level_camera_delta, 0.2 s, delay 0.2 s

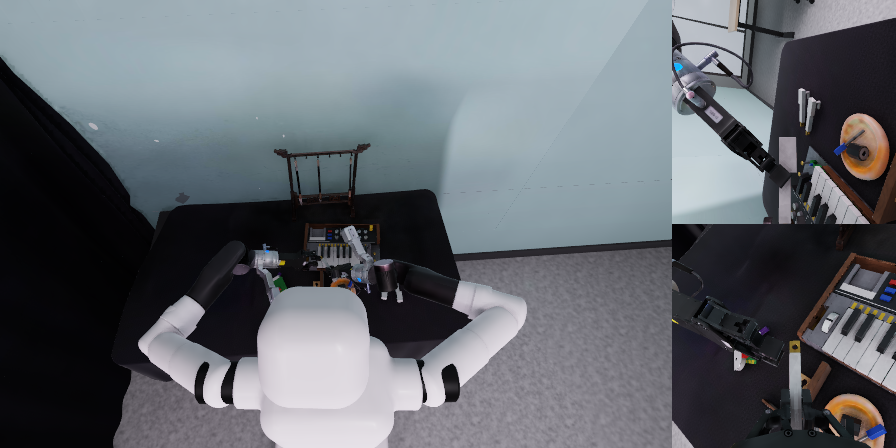R -30 1079 554, -64 64 42, 75 38 54, 11. L -82 1071 582, 91 38 16, -35 92 -17, 23. Camera 1257, -1 82 57, 100 1 0

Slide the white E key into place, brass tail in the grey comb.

R500500500500500500489 L513506502500500502499
